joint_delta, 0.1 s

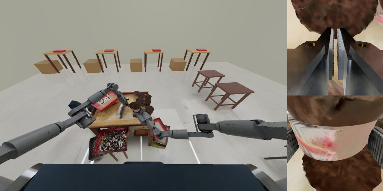R joints -55 100 18 -60 121 -44 -68, 580 68 94, 82 50 -28, 51 -86 -2, 72. L joints 28 94 -69 -46 -45 77 33, 656 167 73, 15 -34 -93, -92 -39 0, 3. Torso joints 129. Base. Camera 57 2 745, 75 0 -66, 0 -100 0

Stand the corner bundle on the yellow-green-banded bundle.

R578493482589504596578493 L500500500500500500500501 B500500500
